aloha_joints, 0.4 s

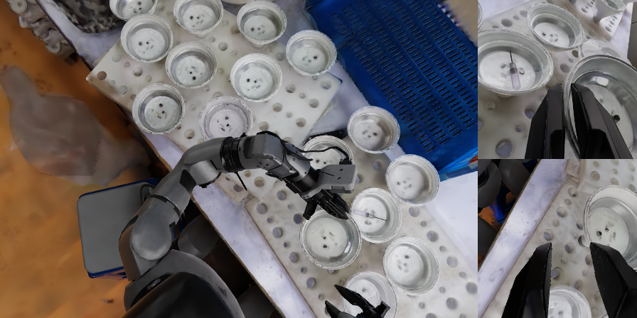R joints -55 -106 49 -17 56 -17 73, 200 -139 203, -3 71 -71, 88 35 31, 31. L joints -63 32 -26 5 -70 65 -17, 326 -49 160, 21 -88 -43, -83 -39 39, 7. Camera 132 43 849, 15 18 -97, 77 -64 0
[-1.091, 0.557, -0.457, 0.091, -1.219, 1.139, -0.294, 0.09, -0.955, -1.845, 0.860, -0.294, 0.978, -0.305, 1.277, 0.38]

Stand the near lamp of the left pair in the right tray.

[-1.092, 0.555, -0.454, 0.088, -1.224, 1.139, -0.292, 0.00, -0.955, -1.845, 0.860, -0.294, 0.978, -0.305, 1.277, 0.39]
